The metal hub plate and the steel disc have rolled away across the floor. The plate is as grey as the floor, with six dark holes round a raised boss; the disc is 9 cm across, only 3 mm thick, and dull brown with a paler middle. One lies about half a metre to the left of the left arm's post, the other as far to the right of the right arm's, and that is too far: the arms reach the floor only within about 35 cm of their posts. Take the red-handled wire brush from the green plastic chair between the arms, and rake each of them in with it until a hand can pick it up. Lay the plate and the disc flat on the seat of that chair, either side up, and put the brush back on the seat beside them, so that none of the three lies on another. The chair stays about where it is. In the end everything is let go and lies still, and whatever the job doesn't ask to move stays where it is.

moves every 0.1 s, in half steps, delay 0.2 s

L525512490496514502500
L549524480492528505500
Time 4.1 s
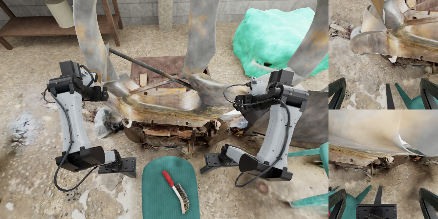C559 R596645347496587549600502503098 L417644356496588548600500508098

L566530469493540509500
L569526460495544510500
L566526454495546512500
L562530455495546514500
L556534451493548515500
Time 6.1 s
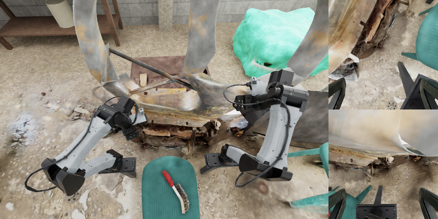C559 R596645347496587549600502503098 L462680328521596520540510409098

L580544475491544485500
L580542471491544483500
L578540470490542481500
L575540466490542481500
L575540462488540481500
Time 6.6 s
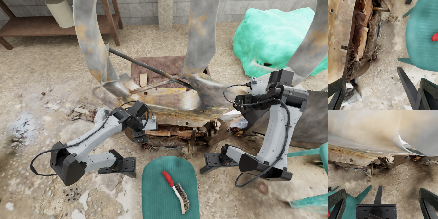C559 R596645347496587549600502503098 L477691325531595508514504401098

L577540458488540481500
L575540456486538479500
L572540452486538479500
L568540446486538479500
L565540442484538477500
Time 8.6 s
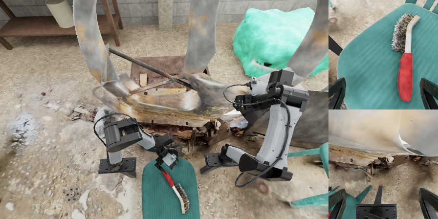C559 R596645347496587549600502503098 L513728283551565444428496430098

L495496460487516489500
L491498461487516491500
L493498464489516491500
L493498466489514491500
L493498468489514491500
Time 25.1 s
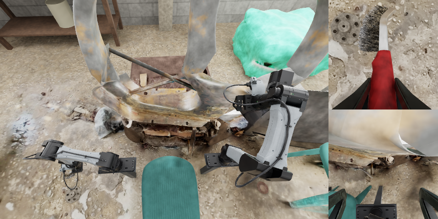C559 R596645347496587549600502503098 L333795292460591489470499596031

L498500496
hold
hold
hold
hold
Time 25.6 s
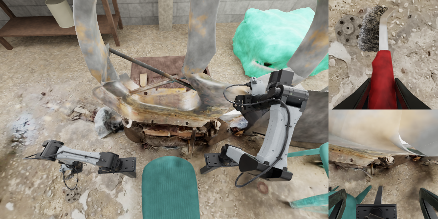C559 R596645347496587549600502503098 L332795291460590487469500595031

L486508477497504492490
L470516456495506484490
L461518437494510480490
L460516429495512482490
L466514431496516480490
L472514434498518478490
L474510432500518480490
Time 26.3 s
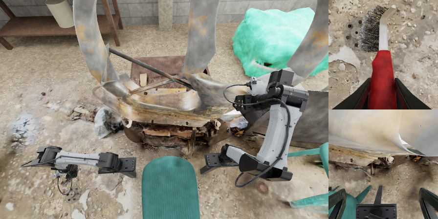C559 R596645347496587549600502503098 L325798280471594483471508595031

L476506430503518482490
L480504427505518482490
L484502429506518481490
L486504429508518481490
L490504429509518483490
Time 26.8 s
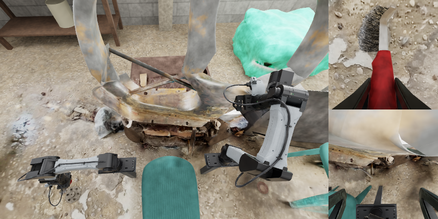C559 R596645347496587549600502503098 L320800263484597483479513597031

L491524443509518487490
L493542458509516491490
L513546489507512493490
L533540511509508493490
L546522520509506491490
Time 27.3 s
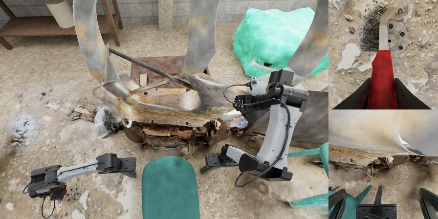C559 R596645347496587549600502503098 L318805250491599485486513598031

L552512524509504489490
L560504525509502489490
L560494525507502491490
L566490527507502489490
L566490527507502489490
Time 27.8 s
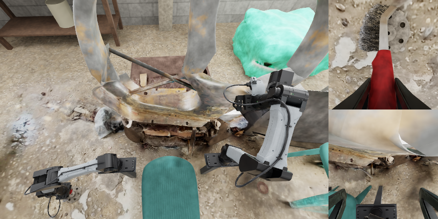C559 R596645347496587549600502503098 L324809252492599487487512598031

L564488527507502489490
L564488525507502489490
L564488525507500489490
L562488525507500489490
L562488525507500489490
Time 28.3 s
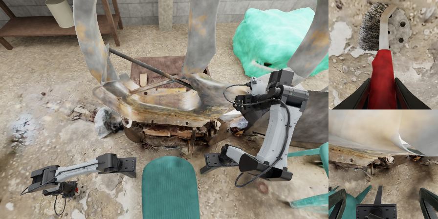C559 R596645347496587549600502503098 L335809255495599487488512599031

L564488525507500489490
L566488527507500489490
L566488527507500489490
L566488527507500489490
L566486527505500490490
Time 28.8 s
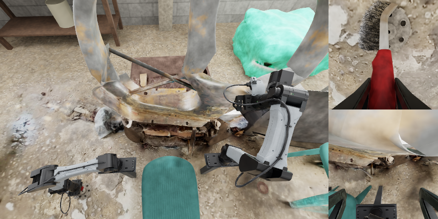C559 R596645347496587549600502503098 L345808258498599488488512599031

L567486529505500490490
L567486529505500488490
L567486529505500488490
L566486527505500490490
L566486527505500490490
